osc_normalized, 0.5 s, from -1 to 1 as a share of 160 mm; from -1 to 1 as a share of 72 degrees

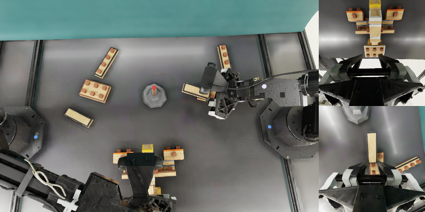R 119 -195 41, 27 33 -90, 93 -34 15, 30. L -204 31 143, 1 4 -100, 1 -100 -4, 55. Camera -120 -7 704, 29 -2 -96, -3 -100 1

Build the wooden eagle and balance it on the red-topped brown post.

[0.010, 0.018, 0.018, 0.010, -0.007, 0.002, 1.00, 0.000, 0.000, 0.000, 0.000, 0.000, 0.000, -0.83]
